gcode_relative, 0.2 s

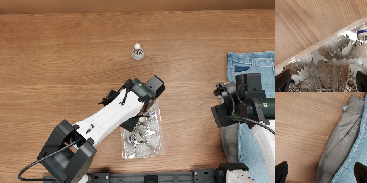R 212 -250 174, 25 0 -97, 29 -95 8, 73. L 227 78 108, 6 22 -97, 89 -46 -5, 74. Camera 18 42 939, 34 0 -94, -3 -100 -1

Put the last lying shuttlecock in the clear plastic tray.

T1 G91 G1 X0.0 Y0.0 Z0.0 A0.0 B0.0 C0.0 S73.9
T2 G91 G1 X-6.0 Y26.4 Z28.7 A-2.3 B-1.5 C-7.2 S74.3
